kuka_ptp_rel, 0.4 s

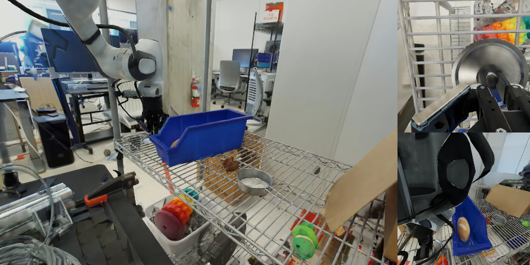R joints 56 57 -19 -85 25 138 110, 539 447 33, 0 0 -100, 99 11 0, 18. Camera 231 -254 333, 56 75 -35, 80 -59 3

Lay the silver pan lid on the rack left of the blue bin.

PTP_REL {A1 0.10, A2 0.01, A3 -0.09, A4 -0.02, A5 0.14, A6 0.00, A7 -0.07}
GRIP(0.0)
